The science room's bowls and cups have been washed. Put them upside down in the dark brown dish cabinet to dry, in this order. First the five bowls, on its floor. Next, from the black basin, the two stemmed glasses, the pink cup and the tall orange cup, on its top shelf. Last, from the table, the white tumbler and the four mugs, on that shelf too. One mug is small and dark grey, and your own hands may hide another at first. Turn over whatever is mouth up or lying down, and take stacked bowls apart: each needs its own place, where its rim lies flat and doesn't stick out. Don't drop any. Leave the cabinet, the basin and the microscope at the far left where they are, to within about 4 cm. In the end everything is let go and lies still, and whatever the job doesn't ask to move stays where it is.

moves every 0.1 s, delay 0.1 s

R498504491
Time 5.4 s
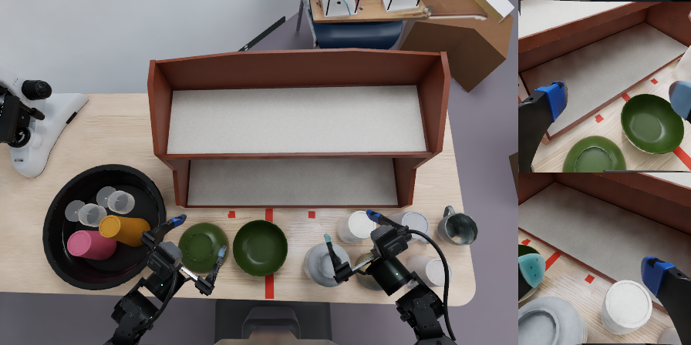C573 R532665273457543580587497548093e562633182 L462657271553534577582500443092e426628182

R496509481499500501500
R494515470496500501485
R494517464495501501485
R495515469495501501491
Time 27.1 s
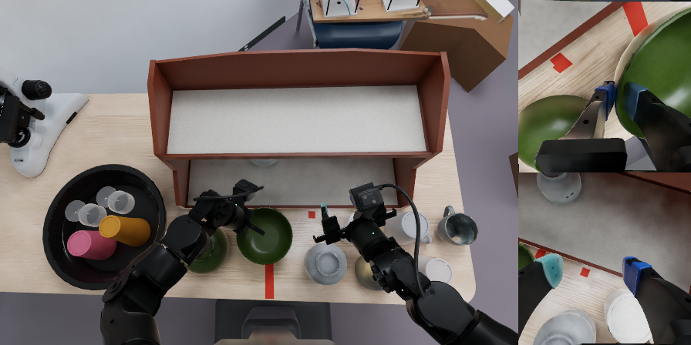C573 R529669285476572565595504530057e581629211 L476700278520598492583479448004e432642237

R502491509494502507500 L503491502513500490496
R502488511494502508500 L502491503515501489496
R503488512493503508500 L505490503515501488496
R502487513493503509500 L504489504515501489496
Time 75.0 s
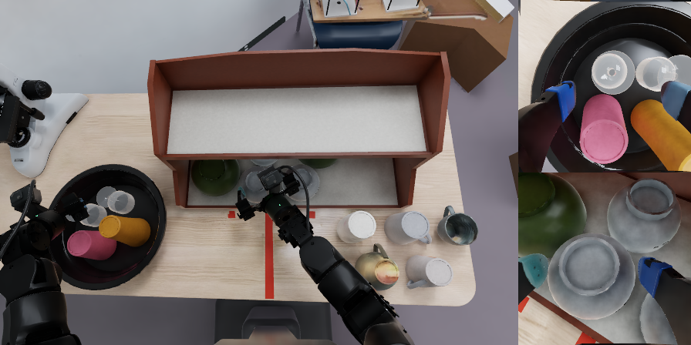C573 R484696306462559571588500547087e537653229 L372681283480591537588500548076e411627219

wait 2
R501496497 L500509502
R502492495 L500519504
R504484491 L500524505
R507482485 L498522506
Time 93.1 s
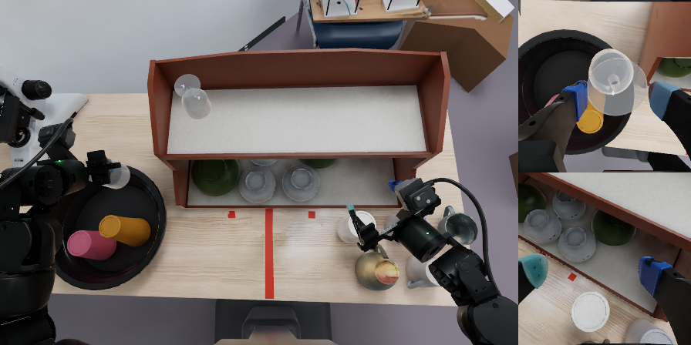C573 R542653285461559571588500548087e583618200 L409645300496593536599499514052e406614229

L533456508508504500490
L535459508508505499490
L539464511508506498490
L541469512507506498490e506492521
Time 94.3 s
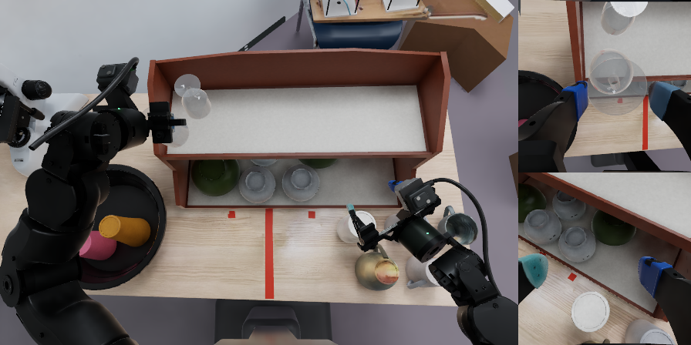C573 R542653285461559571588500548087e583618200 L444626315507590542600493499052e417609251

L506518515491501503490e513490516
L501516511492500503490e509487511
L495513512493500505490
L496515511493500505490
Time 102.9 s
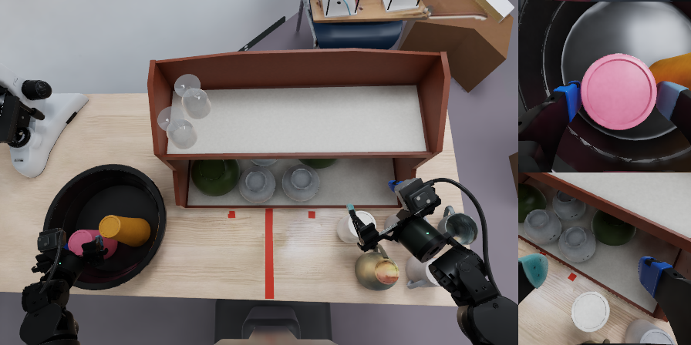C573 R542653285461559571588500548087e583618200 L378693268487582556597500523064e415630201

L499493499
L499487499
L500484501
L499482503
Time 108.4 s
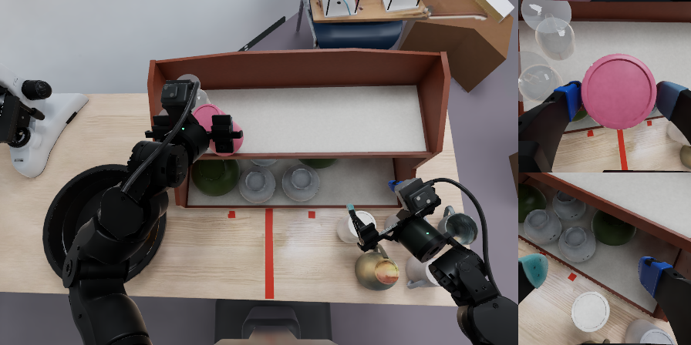C573 R542653285461559571588500548087e583618200 L469633319520577561598483489064e428624254

L516503532498498505490
L515502529498499505490
L513503530499498506490
L513505531499496507490
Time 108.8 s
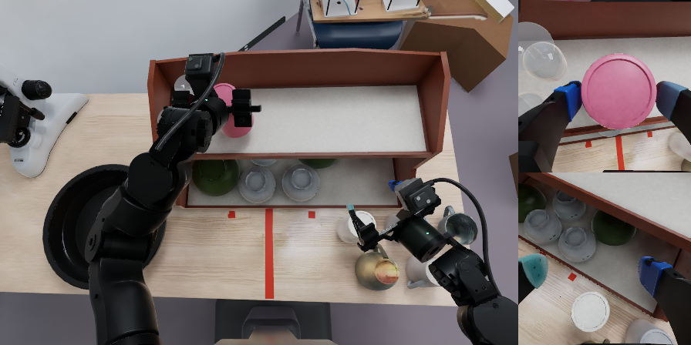C573 R542653285461559571588500548087e583618200 L475634331513579560599490492064e438620262

L513505527498497506490
L509505523498497506490
L506506520499497506490
L507505517499498505490
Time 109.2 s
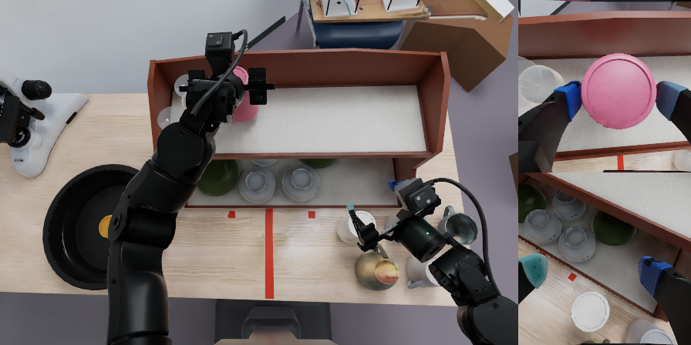C573 R542653285461559571588500548087e583618200 L479637340505581558600496497064e448616267

L504502510499498504490
L500504504
L500507502
L501508501
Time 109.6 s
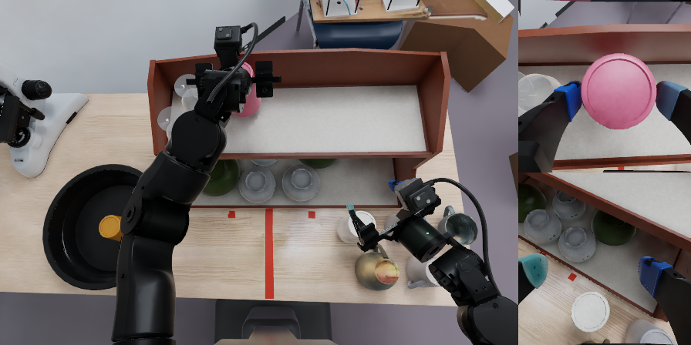C573 R542653285461559571588500548087e583618200 L480638343502582558600499498064e452614268

L501509500
L501508500
L501508500
L502509500
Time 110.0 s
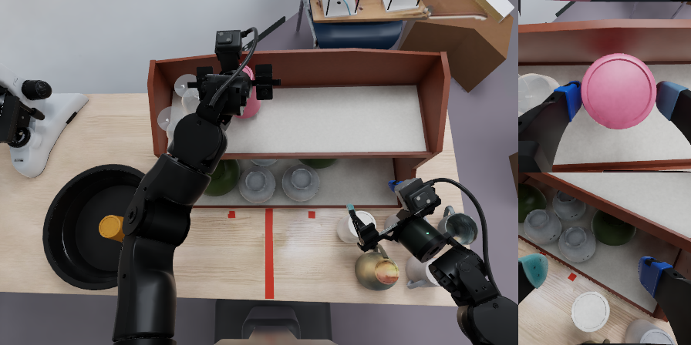C573 R542653285461559571588500548087e583618200 L479642343502582557600499499064e453615268

L502506500
L502503500500501501529
L501501501501501501529
L501501501501501501524
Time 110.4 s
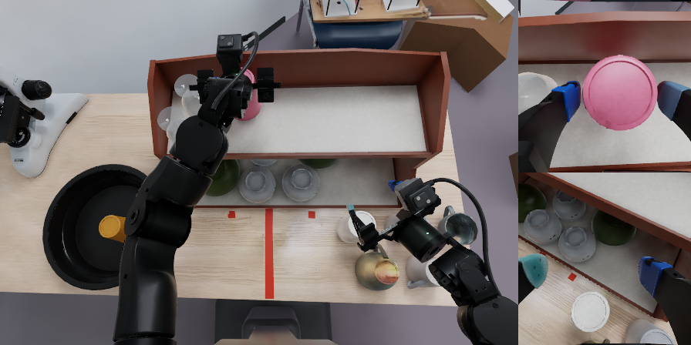C573 R542653285461559571588500548087e583618200 L480643343502582557600499498086e453616268

L501501500500500501506
hold
hold
hold
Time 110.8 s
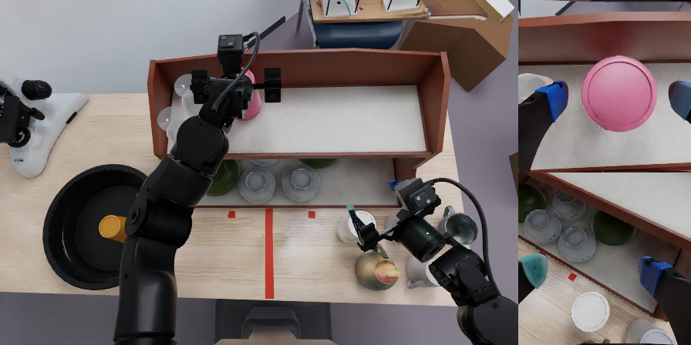C573 R542653285461559571588500548087e583618200 L480643343501582557600500498091e453616268

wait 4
L500495498
L500490497
L501479495
L498472494
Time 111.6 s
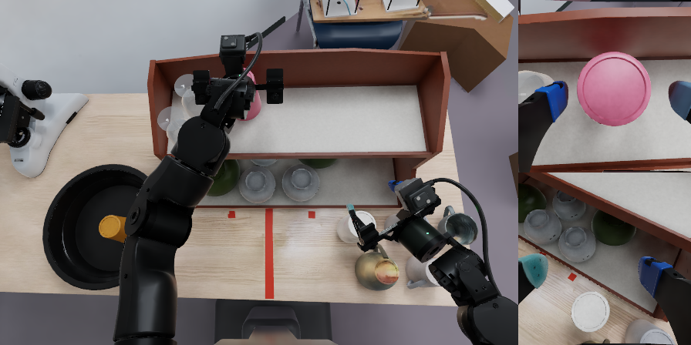C573 R542653285461559571588500548087e583618200 L481641341501583556600500498091e452615268

L495471491503502498500
L491474488505503497500
L481480483506503495500
L477488477506503494500
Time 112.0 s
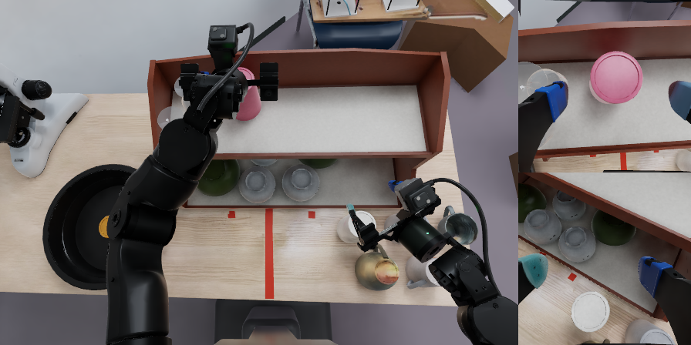C573 R542653285461559571588500548087e583618200 L477630337506579561600497494091e444615266

L478493481505502496500
L480495480505503496500
L477496478505503496500
L473498479505501497500
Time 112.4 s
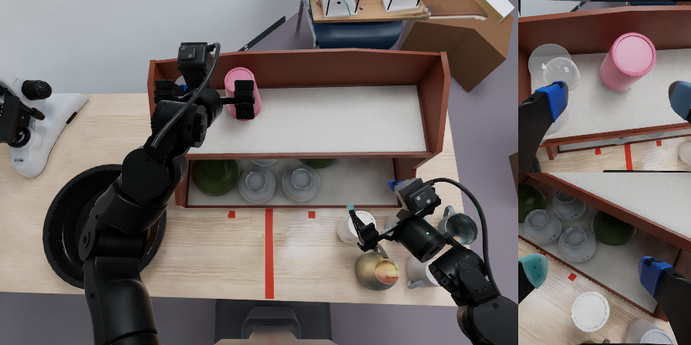C573 R542653285461559571588500548087e583618200 L467629329511575565599492491091e432620259

L475499479505501497500
L474501477504502497500
L474502479504501498500
L474505480504500498488
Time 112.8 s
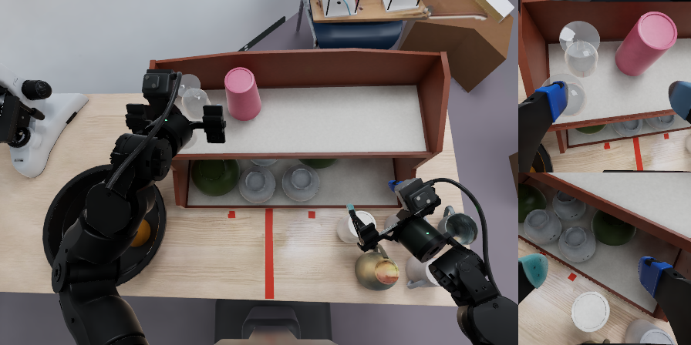C573 R542653285461559571588500548087e583618200 L457629320515570570599489490091e421623248

L475508478503500498488
L474509479502499499492
L476511480
L475514479502500499500
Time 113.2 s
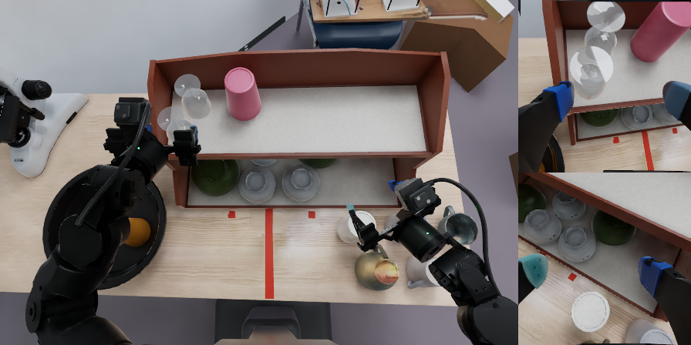C573 R542653285461559571588500548087e583618200 L448633313517567572599487489080e413624235

L476515481
L477516482500499500500
L476518481499499499500
L478518482
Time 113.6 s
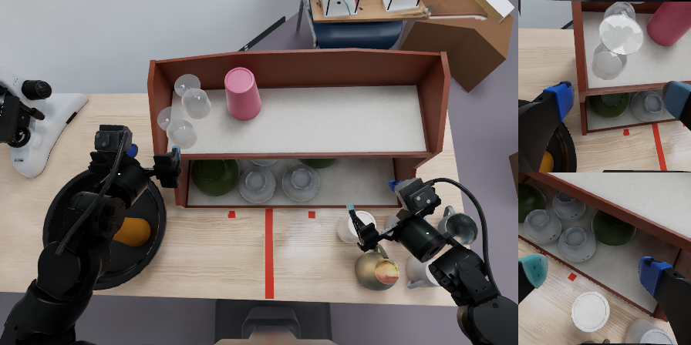C573 R542653285461559571588500548087e583618200 L438640305518566573598485490080e408622222

L477519483498498501500
L477521483497498501500e500500476
L478519484497498502500e503505479
L477519484497498502500
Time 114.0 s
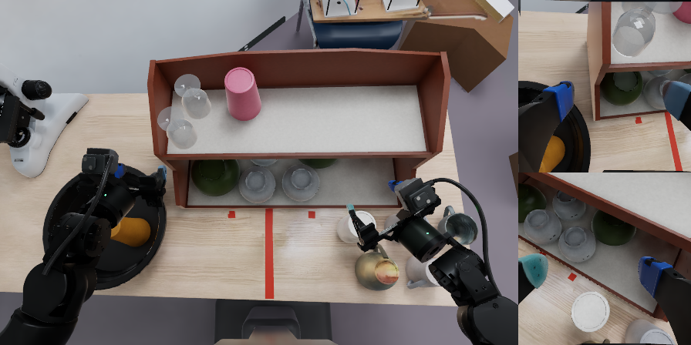C573 R542653285461559571588500548087e583618200 L430648299515569571599487492080e407619211

L476520482496499502500
L476519484496498502500
L477518483497498503500
L476518480497498503500
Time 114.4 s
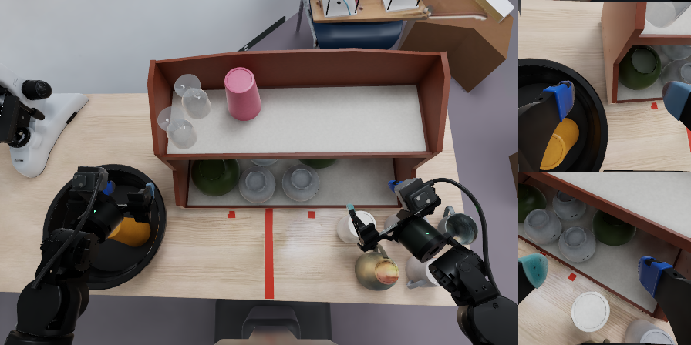C573 R542653285461559571588500548087e583618200 L421655292512573568599490493080e408620204

L478517481496498502500
L478516480496498503500
L477515479497498504500
L478516479497498503500
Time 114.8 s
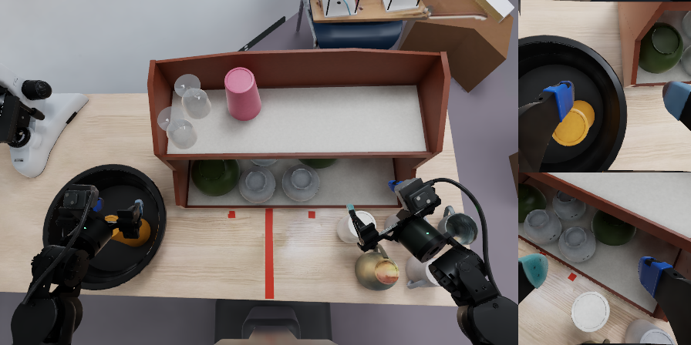C573 R542653285461559571588500548087e583618200 L412662284507577564600494496080e410620198

L480514481497499503500
L482513483497499503500
L485511485497499502500
L488509488
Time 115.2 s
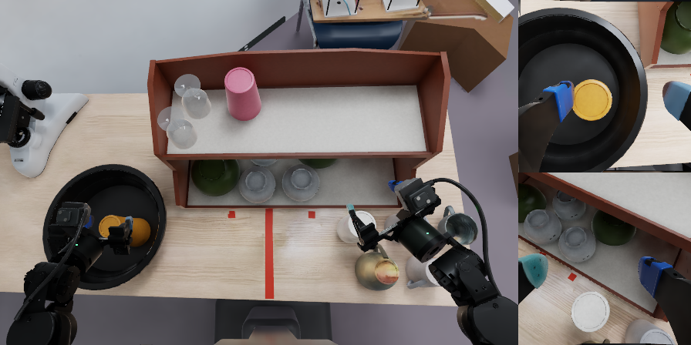C573 R542653285461559571588500548087e583618200 L406668277504580560600497497080e412619194

L491505492499499501500
L493505493
L494505495499500501500
L494505494
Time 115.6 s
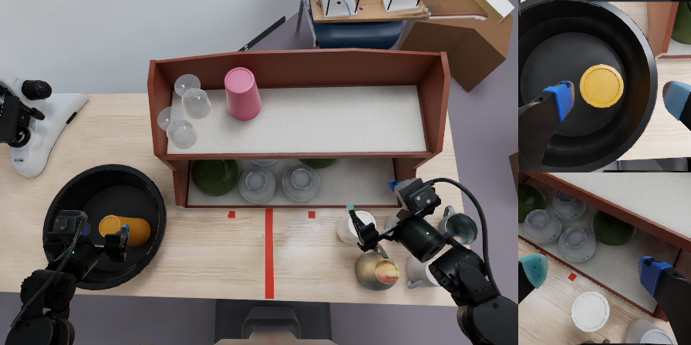C573 R542653285461559571588500548087e583618200 L403671274503581559600498497080e412619192

L496504495499500501500
L496505495
L496505496499500501500
L496505496
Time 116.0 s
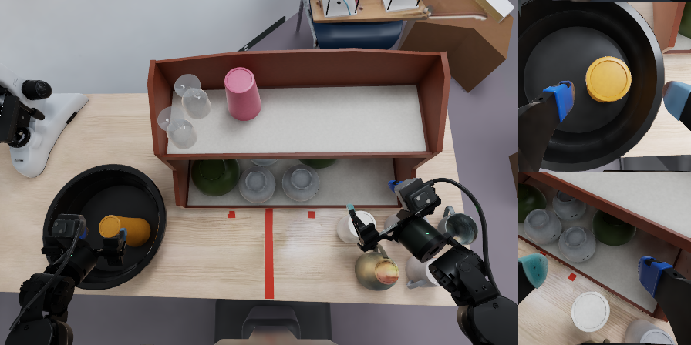C573 R542653285461559571588500548087e583618200 L401672272502581558600500498080e413619192

L499503497
hold
hold
hold
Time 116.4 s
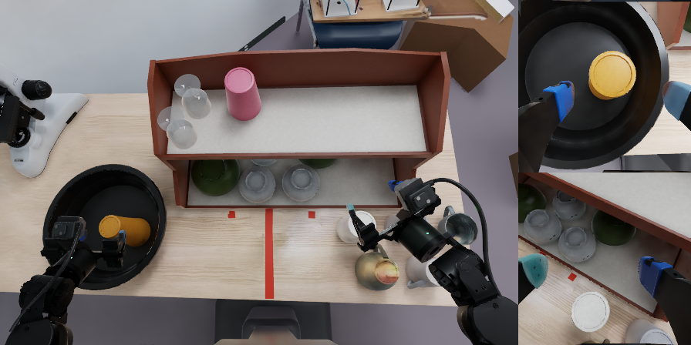C573 R542653285461559571588500548087e583618200 L401673271501582558600500498080e413620192

hold
L500509504
L500519507
L499523509
L498519510
L498510507
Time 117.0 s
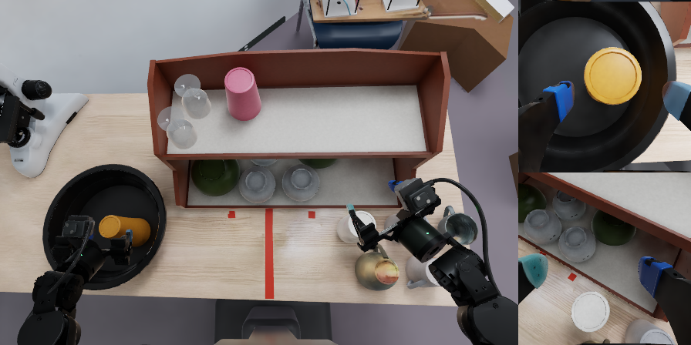C573 R542653285461559571588500548087e583618200 L401682273502582557600499497080e413622195

L499507506
L499509507
L499506505500499501460
L499502502500499500460
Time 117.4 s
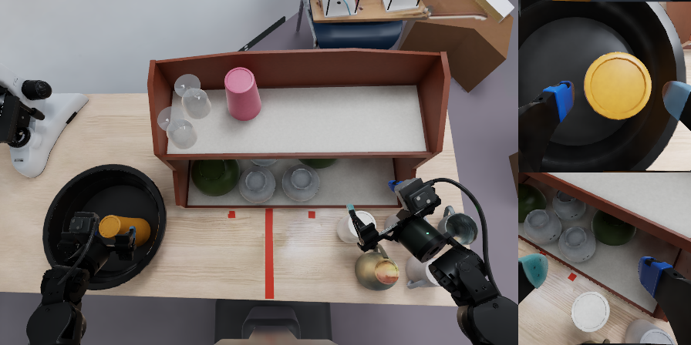C573 R542653285461559571588500548087e583618200 L401685275502582557600500497067e413624198

L500499502501500500460
L500499502501500500460
L500499502500500500460
L500499502500500500460
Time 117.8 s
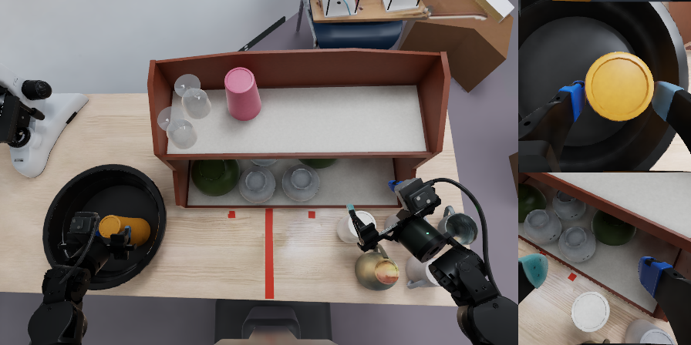C573 R542653285461559571588500548087e583618200 L401685275501582557600500497057e413625198

L500493501
L500487501
L500483501
L499482502
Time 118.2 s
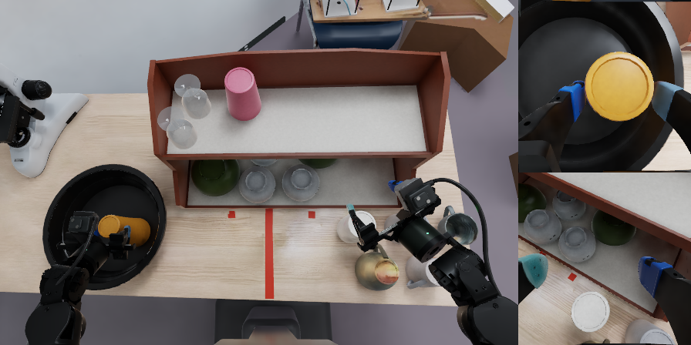C573 R542653285461559571588500548087e583618200 L401682275502582557600500498057e412624197

L499489501
L499495501
L500499500
hold
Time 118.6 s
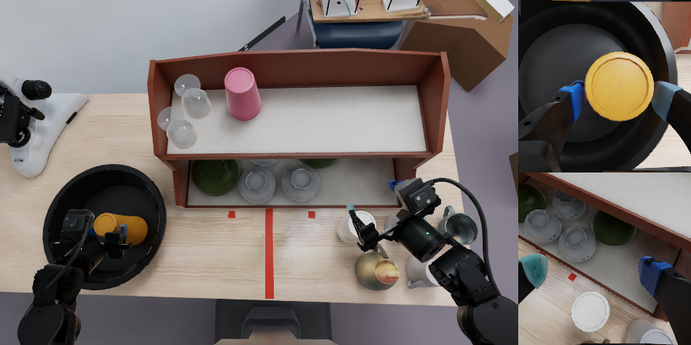C573 R542653285461559571588500548087e583618200 L401679275502582557600500497057e412622197

hold
R500503499499500499500 L502489503
R501505498 L503479507500500501490
R501506497 L507471515501501502490
R502506496 L512469518501502502490
R502506496 L512473516501502502490
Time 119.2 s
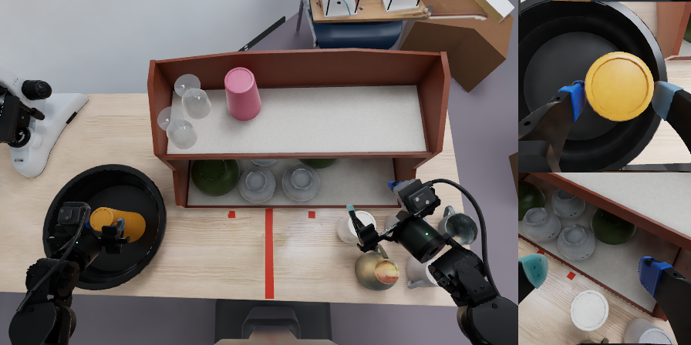C573 R542655284462560570587499549087e583618200 L403671279500583556600501497057e410619198

R502506497 L515474518502502501490
R502506497498500500500 L519474519501502500490
R502506496 L520475519502503500490
R501507496499500500505 L524479516502503499490
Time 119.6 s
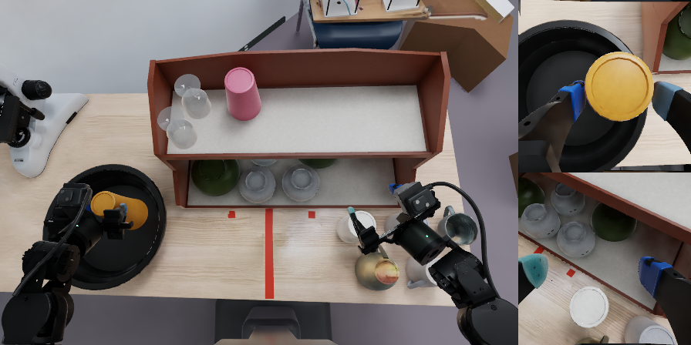C573 R543656283461560570587500549087e583618199 L409660286501582557600502495057e408617203

R502508495499501500505 L527481514501503497490
R502508495 L527482514501503497490
R502509495498500500500 L527482512502502497490
R502510494 L530482509502503497490
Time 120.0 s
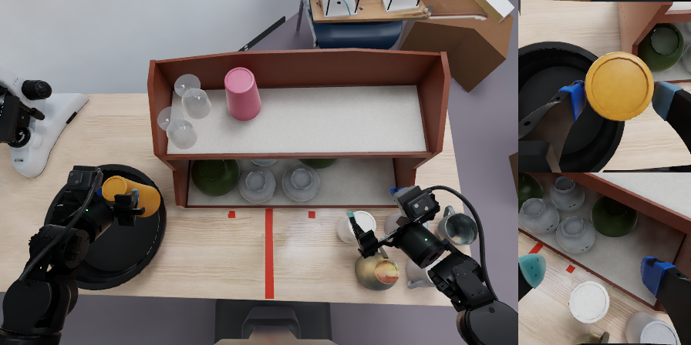C573 R543659282462561569588499548091e583619198 L420654291506581558600498494057e406615208

R502509494 L529482508502503497490
R502509494498501500500 L528481507501504497490e501506514
R502510493 L530479505500504497490e503511516
R502510494498501500500 L529479506501504496490
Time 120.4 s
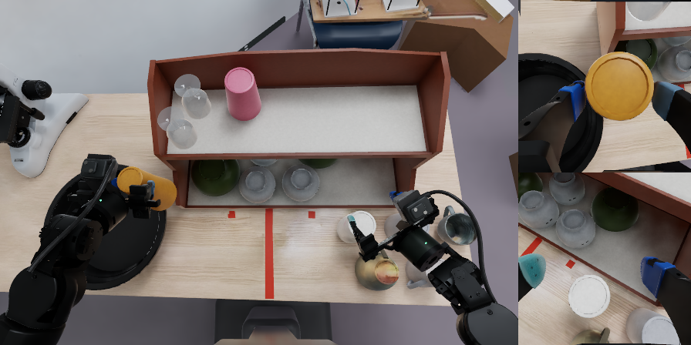C573 R544662280463562569588499548091e582619197 L431647293512581558599493490057e405615214

R502511493 L528477504501505496490
R502511493498500500500 L528476502500505496490
R502510493 L526476502500505497490e507513522
R503510493498500499500 L526476504500505497490e509514526
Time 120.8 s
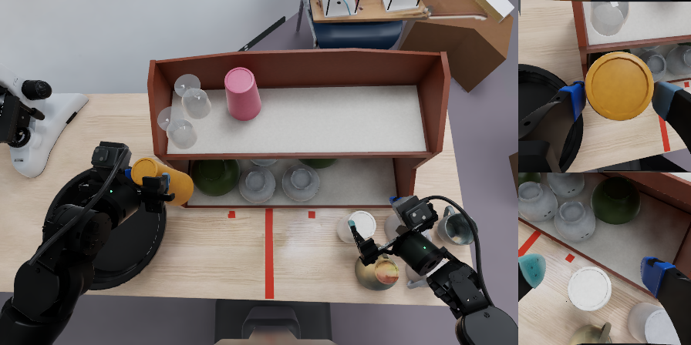C573 R545665278463564568588500548091e582619196 L441638294519581555598489484057e406617221

R502510493 L528473506501506496490
R502510493498501500500 L525474506501506497490
R502510493498501500500 L524478512502505497490
R502510492498500500500 L526480517502505497490
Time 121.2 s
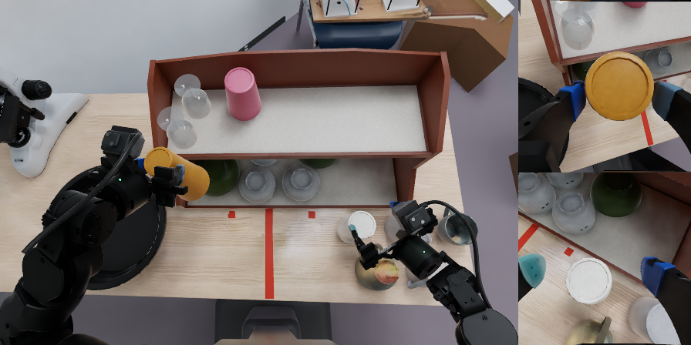C573 R546668276464565567588499548091e581619195 L451629296526580554596484476057e410620232

R502510493 L523482517502505498490
R502509493498500500500 L521487522502504500490
R502509493498501499500 L520492529502504501490e513489529
R501508494 L519495527501504501490e511487525
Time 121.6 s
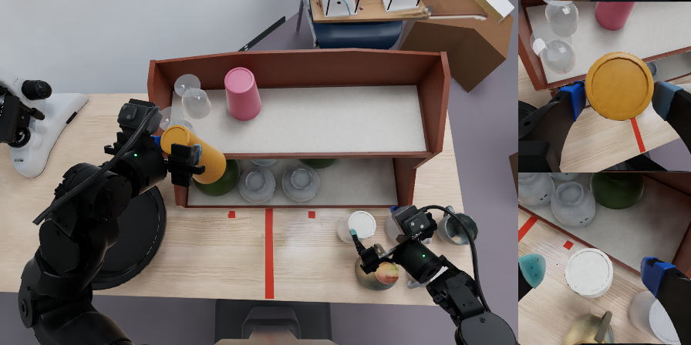C573 R547671274464566566588499548091e581619194 L460624305531578554594484470057e416620244

R501508494498501500500 L514499529501503504490
R502508495 L514503532501503507490
R502507496498500500500 L513504530501502506490
R502507496 L509507525501502506490e511488516
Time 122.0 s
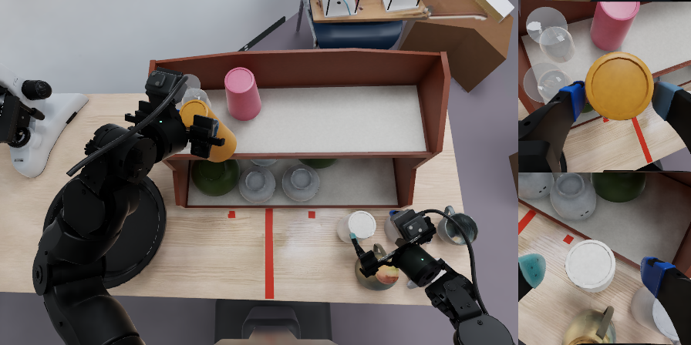C573 R547674273465568565588500548091e580620193 L466625317527580554594491466057e422616253

R501506497 L506510521500502507490e508488512
R501505497499500499500 L503510518500501508490
R500504497 L503505512501501505490
R500503498 L502507506
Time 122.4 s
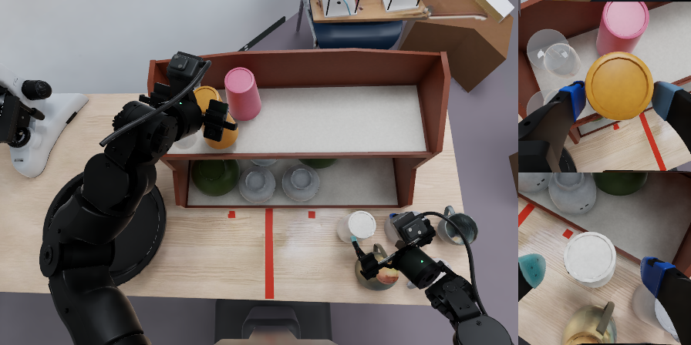C573 R548675272465569564588500548091e580620193 L467629323521582553593499464057e425614257

R500504498 L501508503
R501504498 L501510502e498497499
R501503498 L501510501e497497499
R501503498499501500500 L498508501
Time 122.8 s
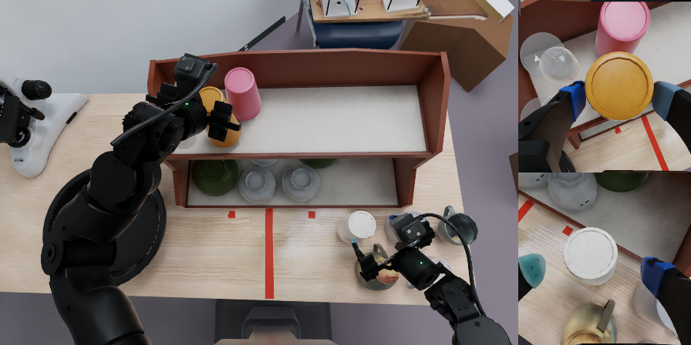C573 R548676271465569564588500548091e580620193 L468633324522582553593499463057e425614257

R501504498 L498505502
R500504498 L499507501
R500504499 L499508500
R500502500 L499505500500500501527
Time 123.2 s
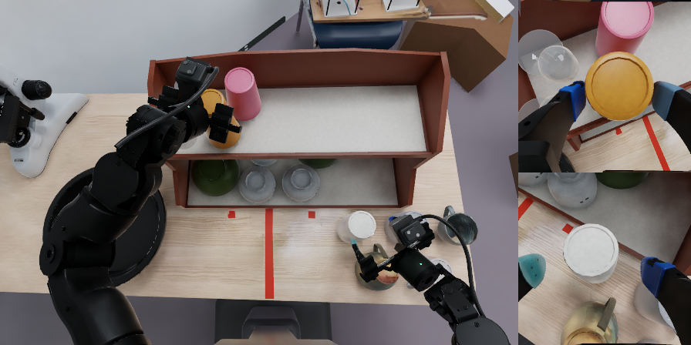C573 R548678270466570562588500548091e580620193 L468634324522582554593499463057e425614257

L499502501500500501527
L499501501500500501523
L499501500500500501506
hold
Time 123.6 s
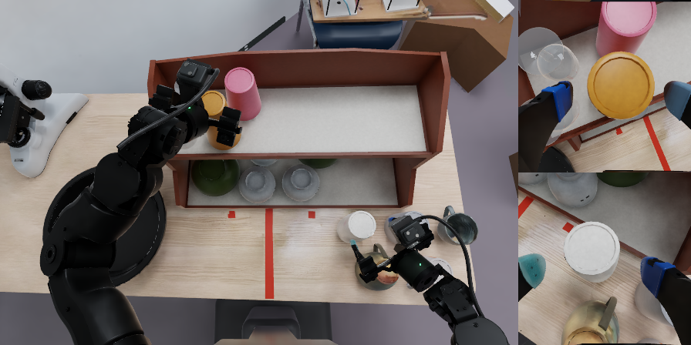C573 R548678270466570563588500548091e580620193 L468635324521582554593500463083e425614257

hold
hold
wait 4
L500499501502500500500
L501499502504500500500
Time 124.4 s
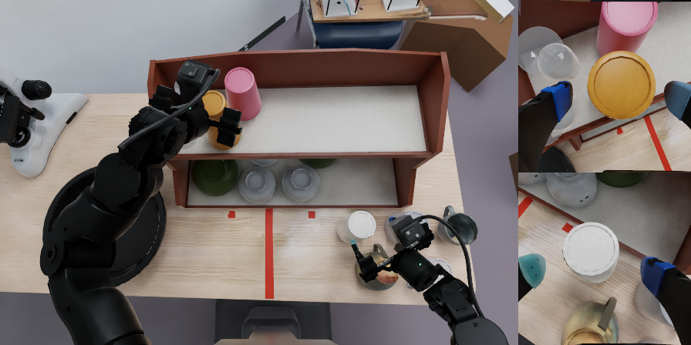C573 R548678270466570563588500548092e580620193 L468635324521581555593501464083e425615257

L502499503506500500500
L503501503507500500500
L503501502506500500500
L503501501505500500500
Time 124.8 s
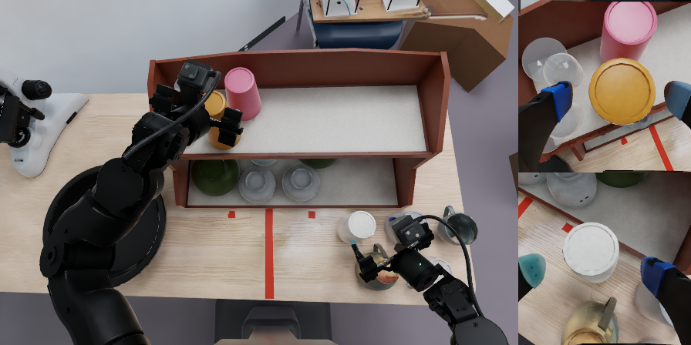C573 R548678270466570563588500548092e580620193 L468634326520576562593504464083e424615256

L502500501503500500460
L501501500501500500460
L500500500500500500460
L501501500500500500460
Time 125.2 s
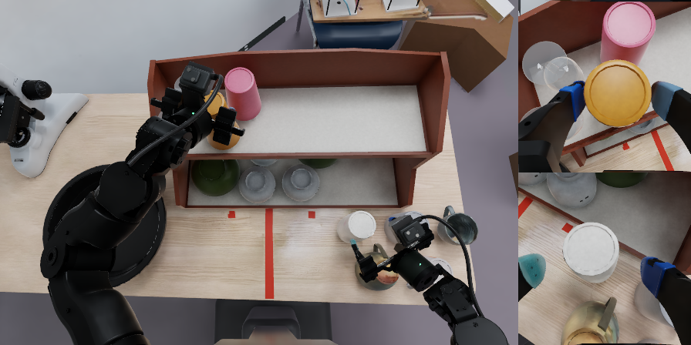C573 R548678270466570563588500548092e580620193 L469634326520575564593505464056e424616256

L501500500500500500460
L501500500500500500460
L500496500
L500492500
L500489500
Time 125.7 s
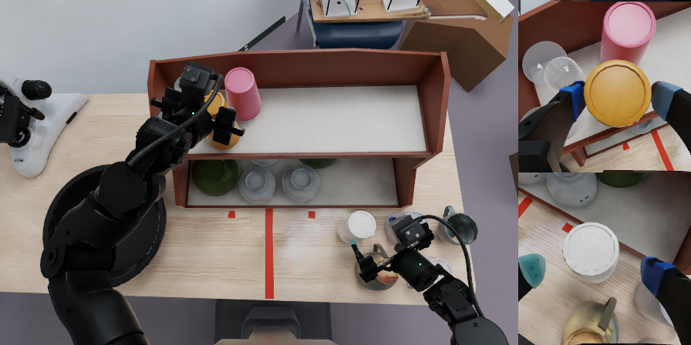C573 R548678270466570563588500548092e580620193 L469634326519575563593506464056e424616256

L501487500
L501490501
L502493501
L501495501
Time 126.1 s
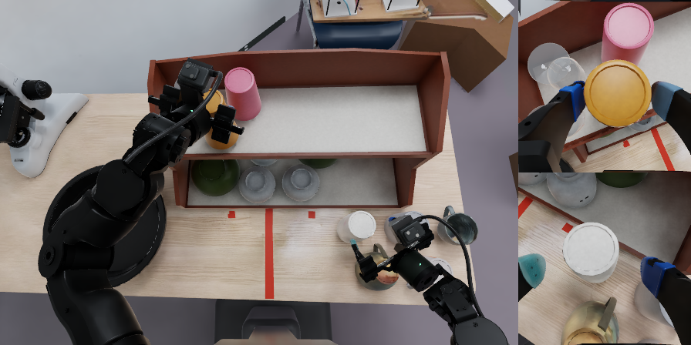C573 R548678270466570563588500548092e580620193 L469632326519575563593506464056e424615256

L501496501
L501496501
L501496501
L500496500
L500498500
hold
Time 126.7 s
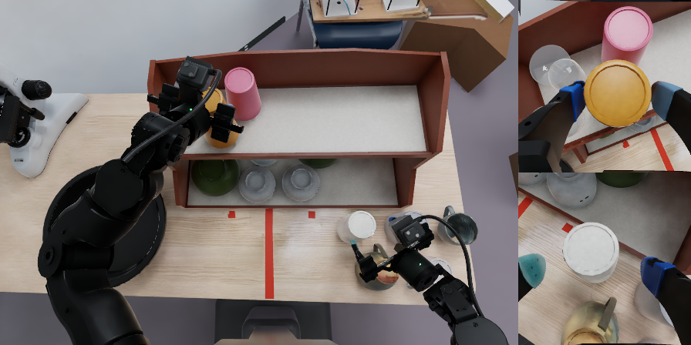C573 R548678270466570563588500548092e580620193 L469631326520575563593506464056e424614256

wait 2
L500497497497500499490
L500495495494500499490
L497494497492500499490
L496497498491500500490
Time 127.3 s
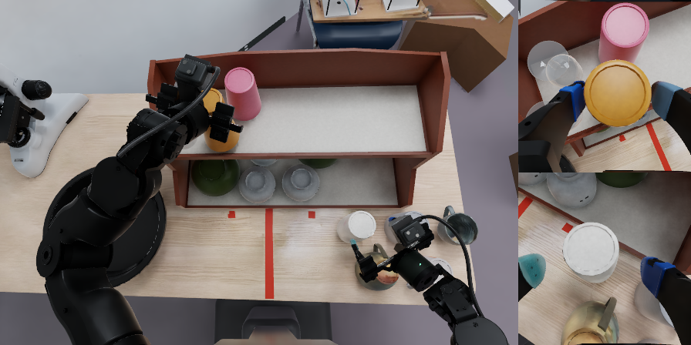C573 R548678270466570563588500548092e580620193 L468629324521579557593502464056e424613257

L497504499495500500490
L499508500
L500511500
L500511499
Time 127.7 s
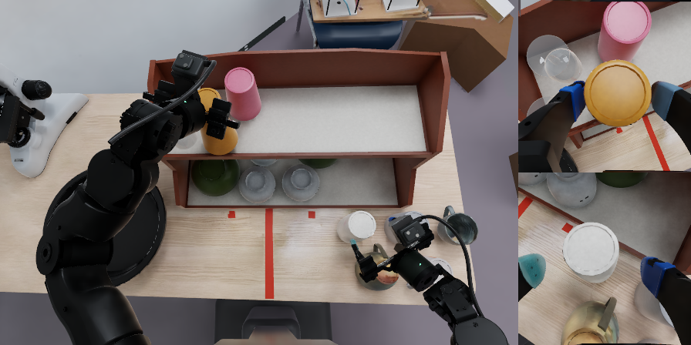C573 R548678270466570563588500548092e580620193 L468630324521581554593500464056e425612258

L500511499
L499511500e498499499
L499511500e497499498
L498509499
